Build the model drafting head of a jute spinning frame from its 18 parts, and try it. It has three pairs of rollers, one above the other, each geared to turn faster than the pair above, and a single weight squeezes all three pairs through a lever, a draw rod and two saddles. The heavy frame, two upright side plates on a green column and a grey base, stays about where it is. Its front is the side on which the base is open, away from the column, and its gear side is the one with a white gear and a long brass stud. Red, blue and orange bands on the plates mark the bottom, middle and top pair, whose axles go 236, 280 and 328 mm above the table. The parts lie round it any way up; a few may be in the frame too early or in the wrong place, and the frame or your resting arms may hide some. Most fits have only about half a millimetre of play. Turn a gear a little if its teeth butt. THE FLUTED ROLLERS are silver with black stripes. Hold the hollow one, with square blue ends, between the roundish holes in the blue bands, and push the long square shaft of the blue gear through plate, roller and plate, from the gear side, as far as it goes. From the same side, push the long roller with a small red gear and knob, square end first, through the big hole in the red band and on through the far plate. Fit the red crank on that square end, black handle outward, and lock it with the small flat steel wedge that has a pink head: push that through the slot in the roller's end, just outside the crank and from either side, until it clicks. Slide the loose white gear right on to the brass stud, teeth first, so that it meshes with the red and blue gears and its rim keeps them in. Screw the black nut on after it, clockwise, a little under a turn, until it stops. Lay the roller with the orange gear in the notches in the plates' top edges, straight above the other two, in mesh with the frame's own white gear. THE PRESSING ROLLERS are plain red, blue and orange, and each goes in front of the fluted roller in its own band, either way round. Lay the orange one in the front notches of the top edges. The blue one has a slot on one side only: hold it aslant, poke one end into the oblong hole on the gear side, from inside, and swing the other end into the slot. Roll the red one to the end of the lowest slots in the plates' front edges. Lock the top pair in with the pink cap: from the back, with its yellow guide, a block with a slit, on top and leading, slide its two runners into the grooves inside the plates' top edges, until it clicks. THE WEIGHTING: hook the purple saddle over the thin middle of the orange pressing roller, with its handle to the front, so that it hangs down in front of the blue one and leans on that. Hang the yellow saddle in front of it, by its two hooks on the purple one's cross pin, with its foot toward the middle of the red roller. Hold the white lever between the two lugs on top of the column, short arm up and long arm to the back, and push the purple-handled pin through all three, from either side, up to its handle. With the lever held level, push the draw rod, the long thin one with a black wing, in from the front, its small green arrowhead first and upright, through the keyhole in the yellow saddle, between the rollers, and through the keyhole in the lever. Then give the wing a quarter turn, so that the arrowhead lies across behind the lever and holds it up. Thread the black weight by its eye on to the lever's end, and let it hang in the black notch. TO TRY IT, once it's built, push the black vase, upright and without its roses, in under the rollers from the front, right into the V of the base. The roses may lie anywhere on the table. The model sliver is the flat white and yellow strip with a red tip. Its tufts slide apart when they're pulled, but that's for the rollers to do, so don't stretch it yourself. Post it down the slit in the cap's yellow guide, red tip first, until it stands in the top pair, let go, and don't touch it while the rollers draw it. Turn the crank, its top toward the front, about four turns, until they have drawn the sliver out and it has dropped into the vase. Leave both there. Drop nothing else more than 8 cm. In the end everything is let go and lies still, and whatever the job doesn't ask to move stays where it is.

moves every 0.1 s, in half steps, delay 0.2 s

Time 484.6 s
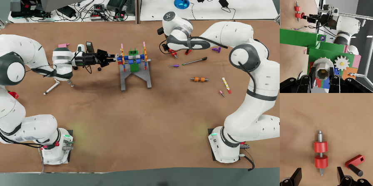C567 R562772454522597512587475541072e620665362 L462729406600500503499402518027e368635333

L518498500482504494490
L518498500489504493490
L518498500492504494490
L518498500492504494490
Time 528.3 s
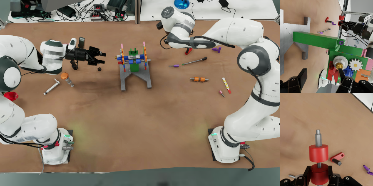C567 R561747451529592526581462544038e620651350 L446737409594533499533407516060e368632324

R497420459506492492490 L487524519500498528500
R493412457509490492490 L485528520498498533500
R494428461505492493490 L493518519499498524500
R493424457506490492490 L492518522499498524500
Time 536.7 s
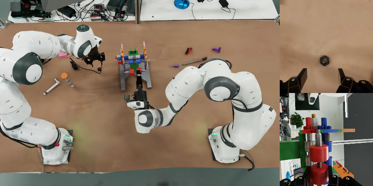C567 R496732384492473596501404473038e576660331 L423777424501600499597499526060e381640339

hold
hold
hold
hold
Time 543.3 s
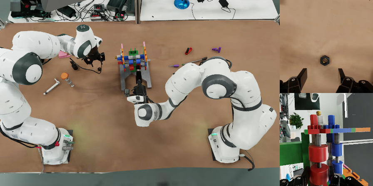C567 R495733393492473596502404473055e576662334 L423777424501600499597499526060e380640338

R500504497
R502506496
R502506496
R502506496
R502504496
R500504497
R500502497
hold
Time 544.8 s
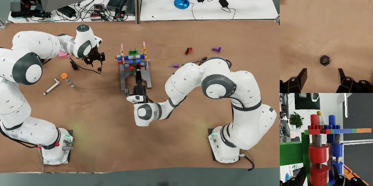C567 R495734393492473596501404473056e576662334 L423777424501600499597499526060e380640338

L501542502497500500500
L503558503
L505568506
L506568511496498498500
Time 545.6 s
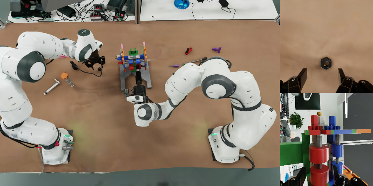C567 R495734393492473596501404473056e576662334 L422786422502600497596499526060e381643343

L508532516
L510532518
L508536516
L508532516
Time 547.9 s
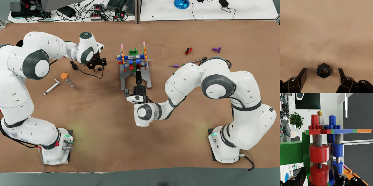C567 R495734393492473596500404473056e576662334 L423792423502600497596499527060e383647347

L502506506
L502506506
L501506504
L501506504
L501504502
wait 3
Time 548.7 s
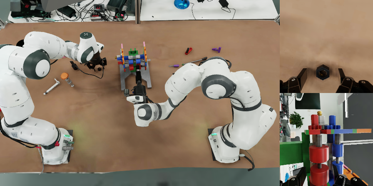C567 R495734393492473596500404473056e576662334 L424793424502600497596499527060e383648348

L500500500500500500460
L500500500500500500460
L500502500500500500460
L500502500500500500460
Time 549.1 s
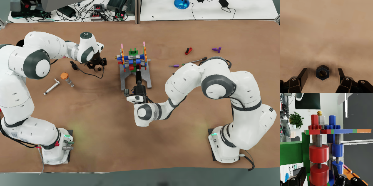C567 R495734393492473596500404473056e576662334 L424793424502600497596499527043e383648348

L500500500500500500471
L500502500500500500474
L500502500500500500474
L500502500500500500474
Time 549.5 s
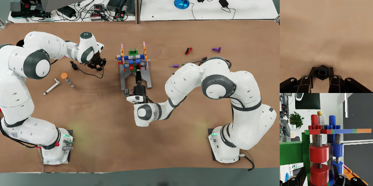C567 R495734393492473596500404473056e576662334 L424793424502600497596499527026e383648348

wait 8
L500488500
L500474500
L500458500
L499444498
L498436491493486501490
L499432483486472499490
L503434479481462495490
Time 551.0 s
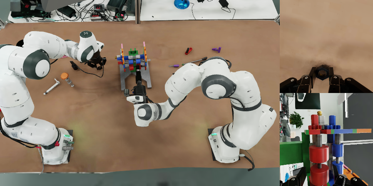C567 R495734393492473596500404473056e576662334 L424790426502600498596499528026e383647347

L506438476480456491490
L509444477478452489490
L508448475475450489490
L508450475475450489490
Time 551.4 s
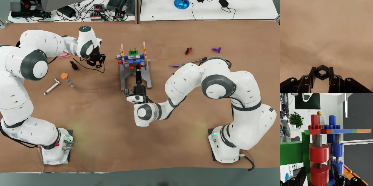C567 R495734393492473596501404473056e576662334 L424784425503600491588501547026e382646345

L511448475475450489490
L514446476474450488490
L516444476474450488490
L518442475474452488490
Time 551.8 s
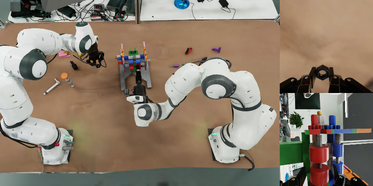C567 R495734393492473596501404473056e576662334 L425780423509598483574505567026e381645345

L518440475474452488490
L519440473473452489490
L521438472471452487490
L522438474471452487490
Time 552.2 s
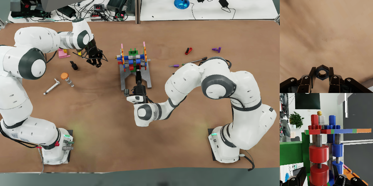C567 R495734393492473596501404473056e576662334 L426776422516595475555512583026e380645345

L522438474471452487490
L522440474471452487490
L522440474471452487490
L524438475470454486490
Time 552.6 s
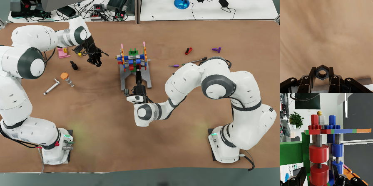C567 R495734393492473596501404473056e576662334 L428771420525591468534523591026e378645345

L525434474470454486490
L526436475470454486490
L525436477472454485490
L526436475469454484490
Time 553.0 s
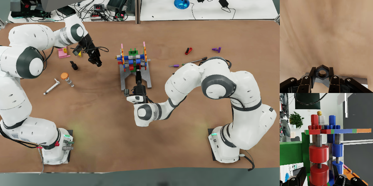C567 R495734393492473596501404473056e576662334 L430767418535586463512535593026e377645345

L525434474469456484490
L525434474469456484490
L525434474469456484490
L525434474467456483490
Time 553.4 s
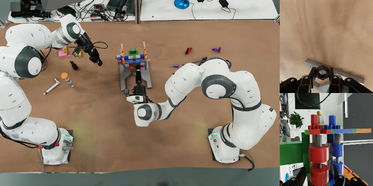C567 R495734393492473596501404473056e576662334 L433763416546579460492548587026e375644345

L523436471467456483490
L523436471467456483490
L523436471467456483490
L524432470466458481490
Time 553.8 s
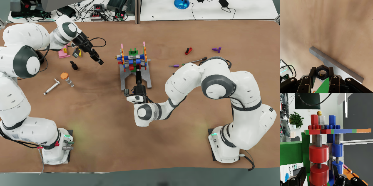C567 R495734393492473596501404473056e576662334 L435758415557571459476562575026e374644345

L524430470466458481490
L523430471466458481490
L524432472466458481490
L524432472465458480490
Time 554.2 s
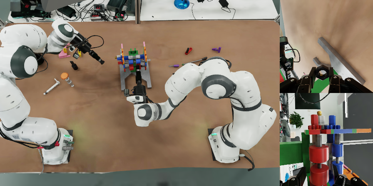C567 R495734393492473596501404473056e576662334 L438754413568562461465574557026e372642343

L524430472465458480490
L522432474466460478490
L521432475466460478490
L522430476465460477490
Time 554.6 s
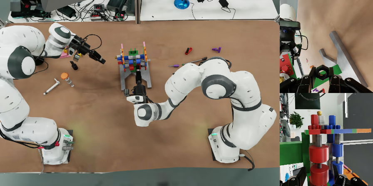C567 R495734393492473596501404473056e576662334 L442750411578551465460585535026e371641341

L522428476465460477490
L523428478465460477490
L523426478465462477490
L523428478465462474490
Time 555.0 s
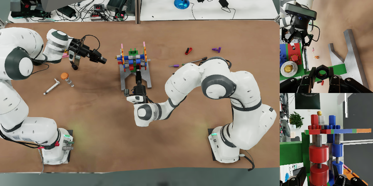C567 R495734393492473596501404473056e576662334 L445745409587540472462592510026e370639339

L523428478465462474490
L523432481466462471490
L522434482466462471490
L520436483466464471490
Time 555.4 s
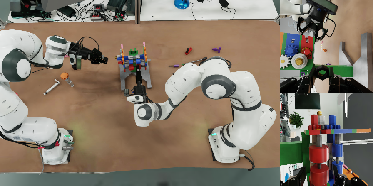C567 R495734393492473596501404473056e576662334 L449741407594527481470594486026e370637336

L520438486466464471490
L521438488469466472490
L521440491471468472490
L516444492478474477490
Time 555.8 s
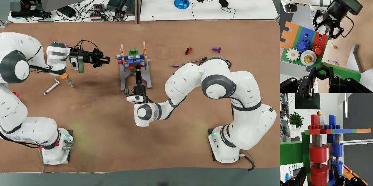C567 R495734393492473596501404473056e576662334 L453737406599514492484592464026e370636334

L513450494485478482490
L512454498492482484490
L513454500493484485490
L513456500496484485490
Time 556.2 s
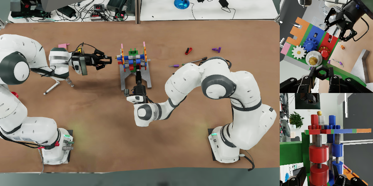C567 R495734393492473596501404473056e576662334 L456735405600506499494588452026e370636333

L511458501497486487490
L508460501498488488490
L503462500501490492490
L500462503502490493490
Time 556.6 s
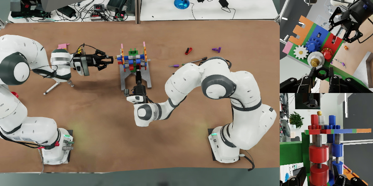C567 R495734393492473596501404473056e576662334 L458734405600504502498586449026e371636333

L498464501504490492490
L498464501504490492490
L498464501504490492490
L498464501504490492490
L498464501504490492490
L498464501504490492490
L497468500503492495490
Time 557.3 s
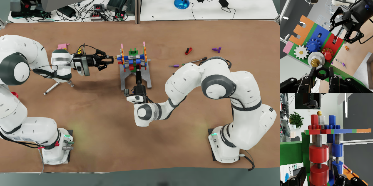C567 R495734393492473596501404473056e576662334 L459734405600502503499585448026e371636333

L495476497505496496490
L493484498
L493492501
L496496501
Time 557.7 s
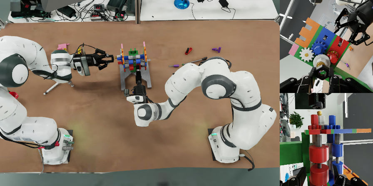C567 R495734393492473596501404473056e576662334 L459730405600500505502586449026e371634331

L497498503
L497498503
L497498503
L497498503
L497498503
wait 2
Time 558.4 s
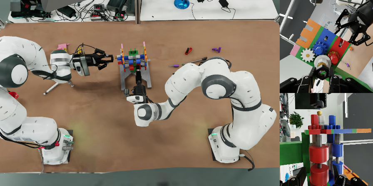C567 R495734393492473596501404473056e576662334 L458730405600500505503586449026e371634330

hold
hold
hold
L507500502501496502490
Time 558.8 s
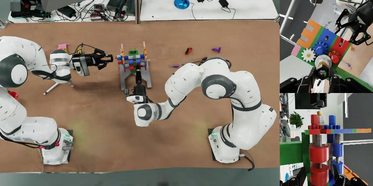C567 R495734393492473596501404473056e576662334 L458730405600500506503586450026e370634330

L514498504501492502490
L513500503501494502490
L509502498
L503504500
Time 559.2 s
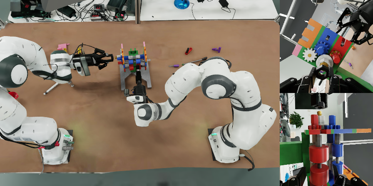C567 R495734393492473596501404473056e576662334 L459729405600498508506587450026e371634330

L501504502
L501504502
L501504502
L501504502
L501504502
hold
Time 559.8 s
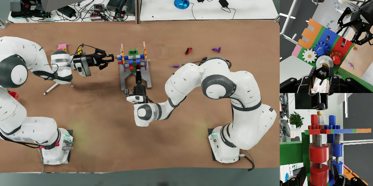C567 R495734393492473596501404473056e576662334 L460729405600498508506587451026e371634330

L503502497
L503502497
L503502497
hold
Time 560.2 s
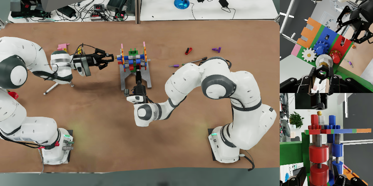C567 R495734393492473596501404473056e576662334 L460729405600500509504587451026e371634329

hold
L504500502
L504500502
L503500503
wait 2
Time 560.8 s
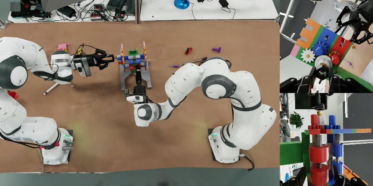C567 R495734393492473596501404473056e576662334 L460729405600500509504587451026e371634329

hold
hold
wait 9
L503502500
hold
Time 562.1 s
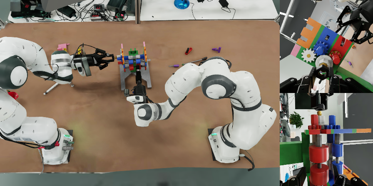C567 R495734393492473596501404473056e576662334 L460729405600500509504587451026e371634329

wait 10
L506502501
L510502502
L510502502
L507502502
L504502502
hold
hold
